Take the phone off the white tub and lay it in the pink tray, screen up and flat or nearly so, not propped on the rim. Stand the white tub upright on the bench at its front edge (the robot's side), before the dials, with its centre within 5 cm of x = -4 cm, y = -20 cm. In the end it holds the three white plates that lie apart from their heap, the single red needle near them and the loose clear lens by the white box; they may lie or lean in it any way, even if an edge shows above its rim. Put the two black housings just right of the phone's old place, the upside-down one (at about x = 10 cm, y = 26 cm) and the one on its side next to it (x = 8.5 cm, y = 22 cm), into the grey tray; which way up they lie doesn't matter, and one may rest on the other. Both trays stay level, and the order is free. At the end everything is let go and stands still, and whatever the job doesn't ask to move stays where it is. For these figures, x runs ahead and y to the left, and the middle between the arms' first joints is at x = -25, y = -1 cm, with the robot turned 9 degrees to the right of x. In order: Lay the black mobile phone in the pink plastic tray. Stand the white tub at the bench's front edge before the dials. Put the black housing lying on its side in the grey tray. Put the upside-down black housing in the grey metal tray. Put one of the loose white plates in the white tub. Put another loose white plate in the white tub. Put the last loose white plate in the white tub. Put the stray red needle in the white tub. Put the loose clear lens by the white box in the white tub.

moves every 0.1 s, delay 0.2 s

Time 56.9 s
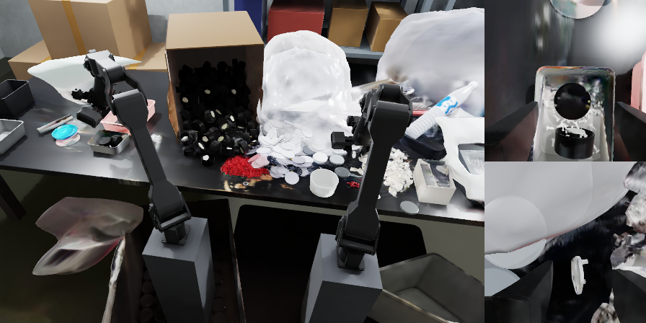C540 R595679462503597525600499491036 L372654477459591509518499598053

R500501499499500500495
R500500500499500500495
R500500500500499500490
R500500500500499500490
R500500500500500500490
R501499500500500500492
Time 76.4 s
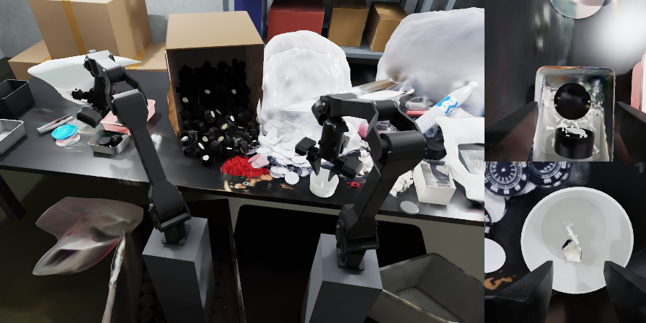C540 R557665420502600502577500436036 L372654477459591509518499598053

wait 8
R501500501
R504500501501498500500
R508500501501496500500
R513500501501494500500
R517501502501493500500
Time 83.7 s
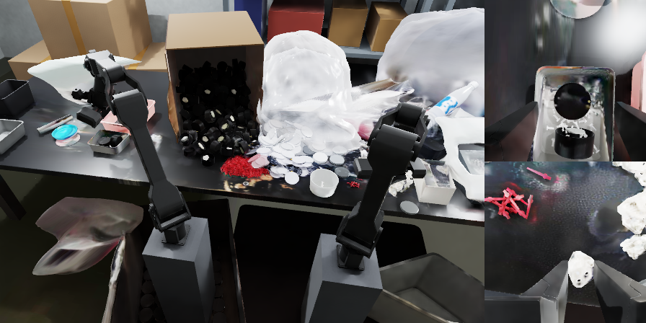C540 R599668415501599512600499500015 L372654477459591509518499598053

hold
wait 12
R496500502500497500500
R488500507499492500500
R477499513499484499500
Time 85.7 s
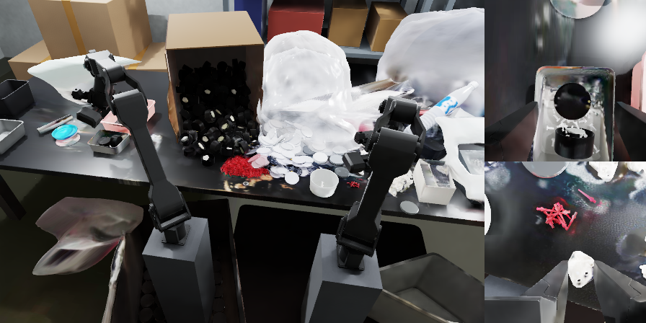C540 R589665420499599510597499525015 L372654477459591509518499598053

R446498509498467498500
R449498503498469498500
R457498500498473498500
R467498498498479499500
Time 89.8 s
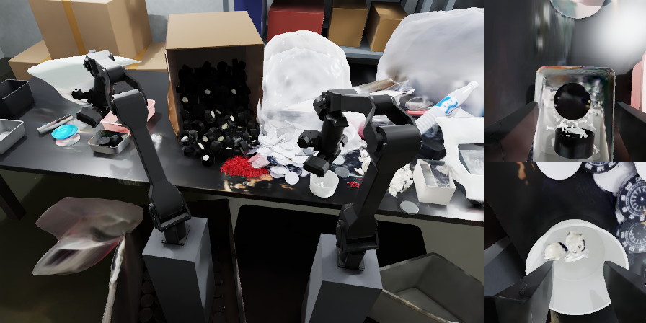C540 R556664424498600503557499582035 L372654477459591509518499598053

hold
R504500502
R513502507500498499500
R526504513500496498500
R538505517500494498500
R548506517500492498500
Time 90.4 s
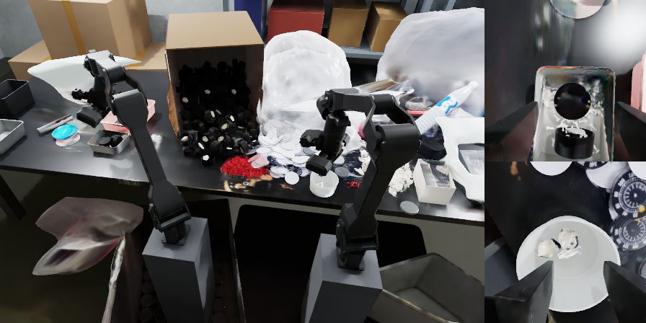C540 R560665426498600503555499583035 L372654477459591509518499598053

R553508514499492498500
R553509510499492498500
R550508505499492498500
R541506502499494498500
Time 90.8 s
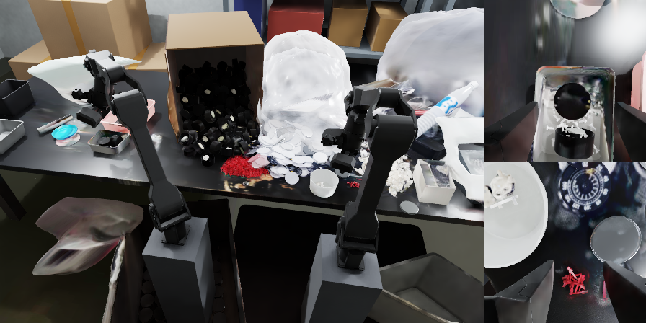C540 R578668432500600502546499589035 L372654477459591509518499598053

R525504500499496499500
R510502500
R502501500
hold
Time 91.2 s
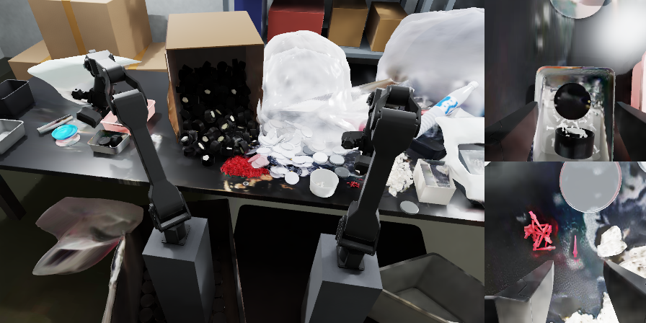C540 R592670433501600501540499592035 L372654477459591509518499598053

hold
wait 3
R499504500500500500478
R499507500500499500478
R499509498500499500491
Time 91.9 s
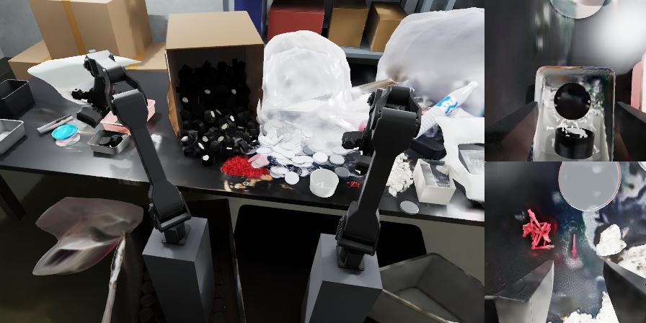C540 R592670433501600501540499592029 L372654477459591509518499598053

R500507499500500500509
R499508499
R500507500
R500507499
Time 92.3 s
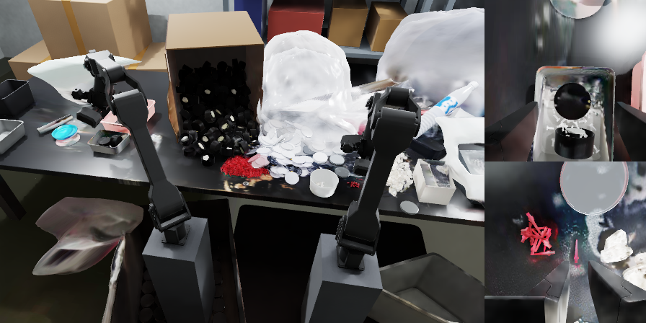C540 R592673433501600501539499592013 L372654477459591509518499598053

R500505500
R500505500
R500505500
R500505499
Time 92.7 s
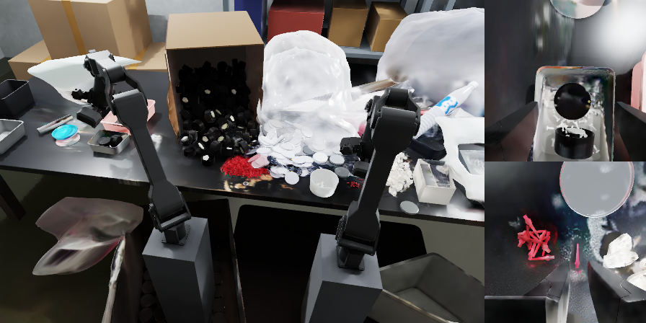C540 R592675432501600501539499592013 L372654477459591509518499598053

R500505499
R500504500
R500504500
R500504500
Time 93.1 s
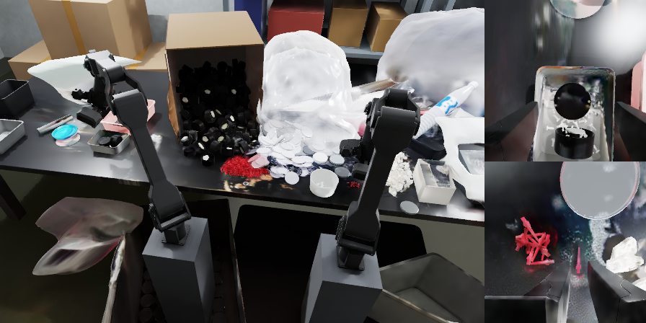C540 R592677432501600501539499592013 L372654477459591509518499598053

R500505500
R500505499
R500505499
R500504499
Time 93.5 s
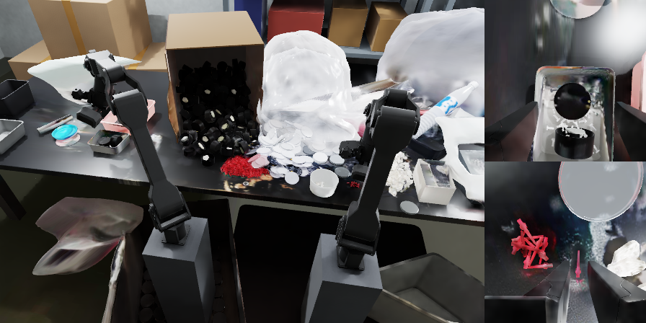C540 R592679433501600501539499592013 L372654477459591509518499598053

R500503500
hold
hold
hold
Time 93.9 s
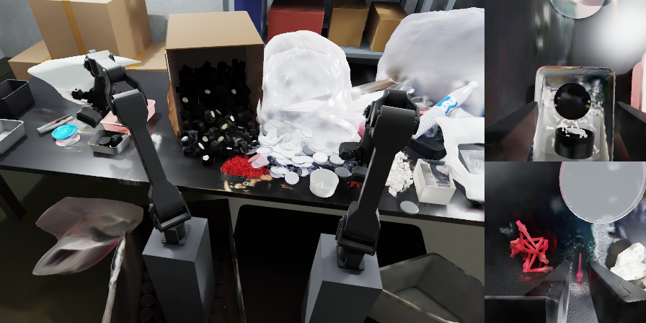C540 R592680432501600501539499592013 L372654477459591509518499598053

hold
hold
R500500500500499500495
R500500500500499500495
R500501500500500500495
R501499501501501500496
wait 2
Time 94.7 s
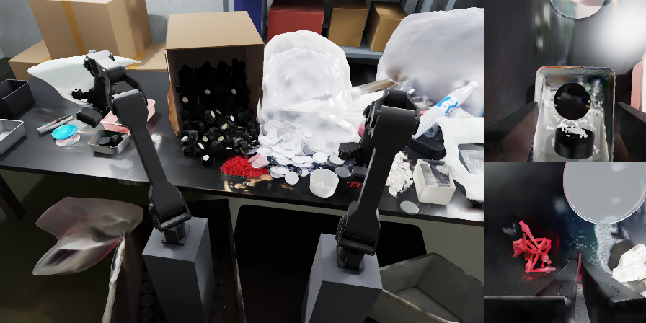C540 R591680432501600501539499592004 L372654477459591509518499598053

hold
hold
R500500499500500500505
hold
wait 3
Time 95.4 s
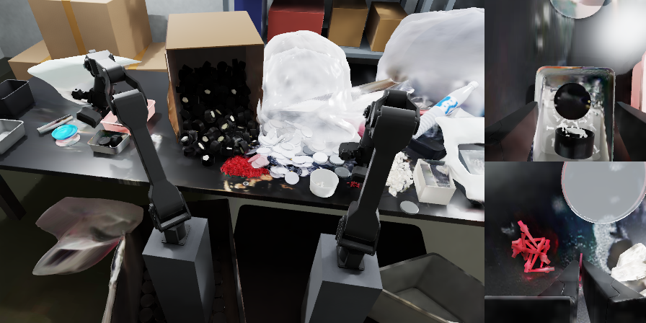C540 R592680432501600501539498592001 L372654477459591509518499598053

hold
R500491501
R500471502
R500454502
R500459499
R500480499
R500496500
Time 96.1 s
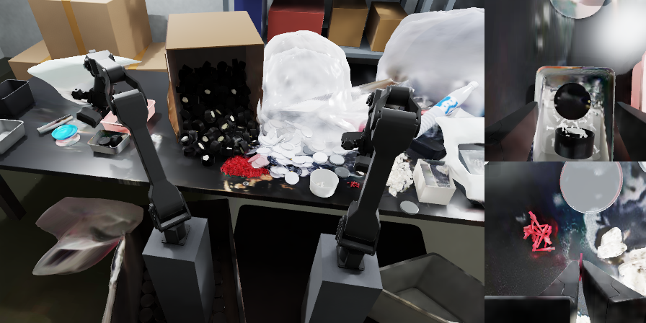C540 R592668433501600501539499592001 L372654477459591509518499598053

hold
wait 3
R496499500
R485498498500503501500
R471497495500507501500
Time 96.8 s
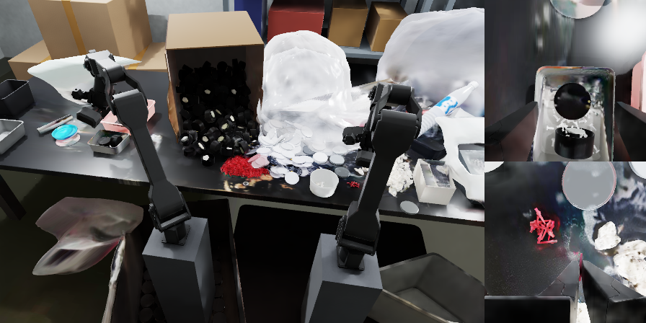C540 R592665432501600501539499592001 L372654477459591509518499598053

R460496491501510501500
R455497487501511502500
R454498484501512502500
R457499481501512503500
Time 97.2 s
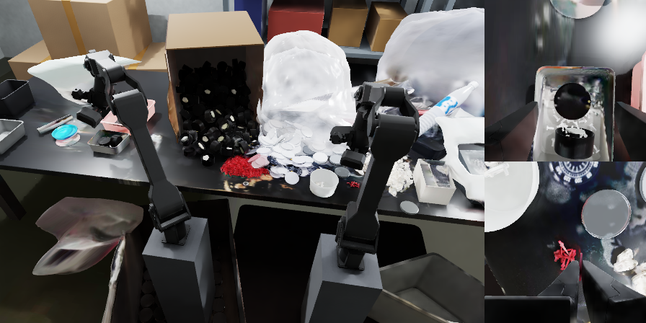C540 R582664431501600501546498589001 L372654477459591509518499598053

R463499481501511502500
R473499484500509502500
R484500489500506501500
R494500495
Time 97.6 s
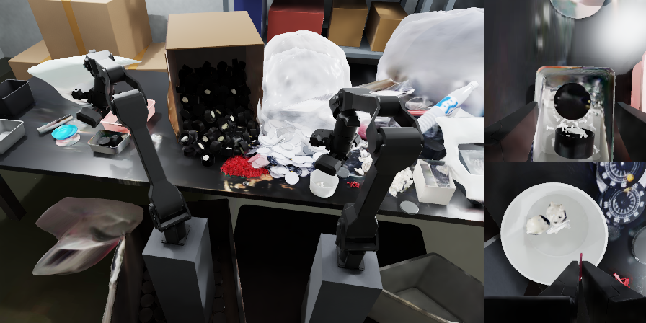C540 R564663423499600503561499579001 L372654477459591509518499598053

R498500499
hold
hold
hold
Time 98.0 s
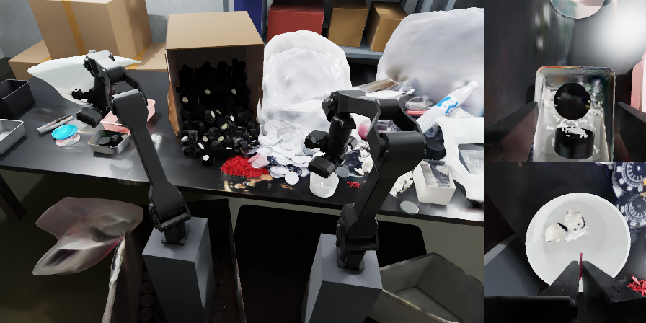C540 R561663421498600503564499577001 L372654477459591509518499598053

hold
R500511501
R500531501
R501537499
R501521499
R500505500
hold
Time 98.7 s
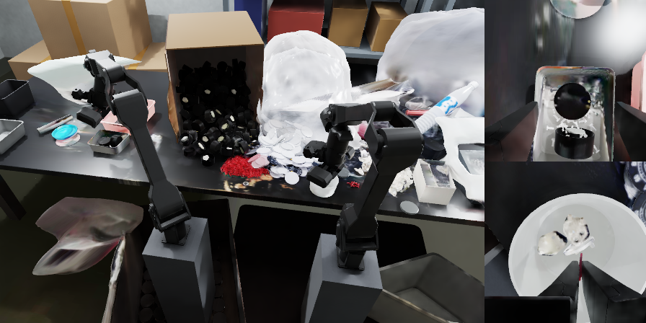C540 R561673421498600504564498577001 L372654477459591509518499598053

hold
hold
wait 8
R500495500500500500534
R500490501500500500534
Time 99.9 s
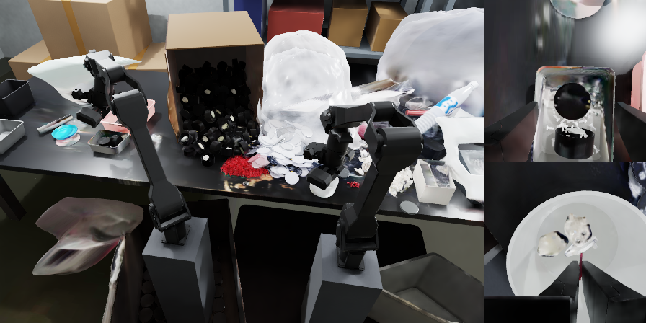C540 R561674421498600503564499577001 L372654477459591509518499598054

R500488500500500500523
R500489500
R500489500
R500488500
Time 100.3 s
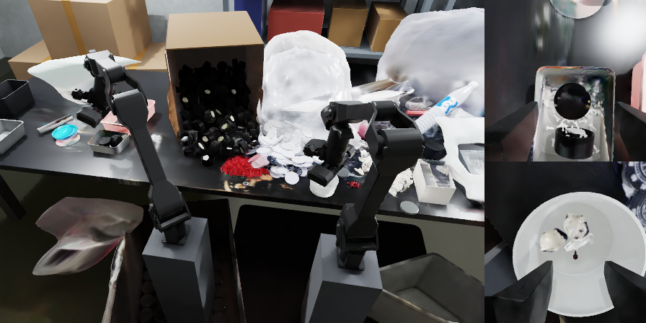C540 R561671421498600503564499577036 L372654477459591509518499598054

R500488500
R500488500
R500493500
R500497500
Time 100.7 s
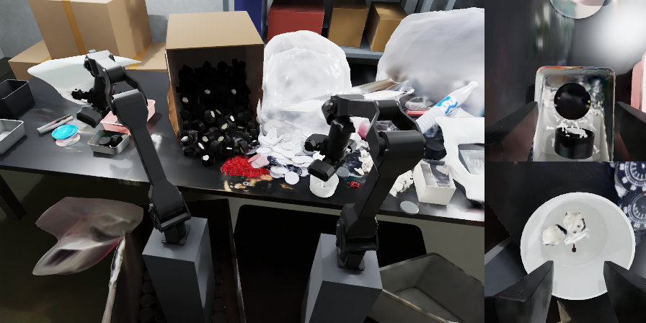C540 R561666421498600503564499577035 L372654477459591509518499598054

hold
hold
R503500501
R510501502500505500500
R521502503500511501500
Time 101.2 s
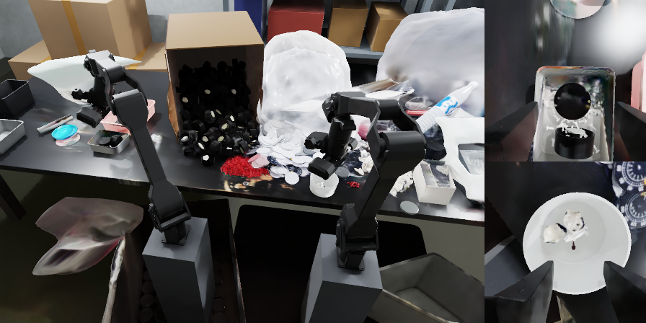C540 R561664421498600503564499577035 L372654477459591509518499598054

R532503503501516501500
R541503502501519501500
R548504498501523501500
R552504494501525501500
